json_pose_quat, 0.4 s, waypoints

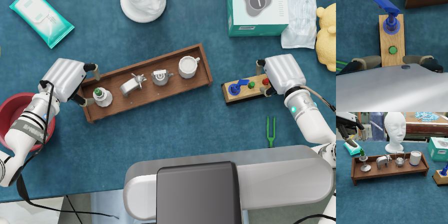R 421 -300 113, -2 35 -94, 100 7 0, 33, tips -6 71 131, -6 128 138, -13 89 82, -31 89 77, -50 95 73. L 432 144 204, -15 -48 -87, 94 -33 1, 47, tips -6 59 131, -5 128 138, 6 83 82, 24 84 76, 43 90 74. Camera 210 -16 1111, 15 -2 -99, -12 -99 0
{"right": {"position": [0.421, -0.300, 0.113], "rotation": [0.131, -0.671, -0.719, -0.124], "gripper": 0.033, "thumb": [-0.006, 0.071, 0.131], "index": [-0.006, 0.128, 0.138], "middle": [-0.013, 0.089, 0.082], "ring": [-0.031, 0.089, 0.077], "little": [-0.050, 0.095, 0.073]}, "left": {"position": [0.432, 0.144, 0.204], "rotation": [0.155, 0.788, 0.558, -0.208], "gripper": 0.047, "thumb": [-0.006, 0.059, 0.131], "index": [-0.005, 0.128, 0.138], "middle": [0.006, 0.083, 0.082], "ring": [0.024, 0.084, 0.076], "little": [0.043, 0.090, 0.074]}}

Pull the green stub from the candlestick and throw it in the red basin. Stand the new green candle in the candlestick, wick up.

{"right": {"position": [0.422, -0.290, 0.087], "rotation": [0.131, -0.670, -0.721, -0.123], "gripper": 0.039, "thumb": [-0.006, 0.072, 0.131], "index": [-0.006, 0.127, 0.137]}, "left": {"position": [0.432, 0.144, 0.175], "rotation": [0.156, 0.788, 0.558, -0.208], "gripper": 0.043, "thumb": [-0.006, 0.058, 0.131], "index": [-0.005, 0.129, 0.138]}}
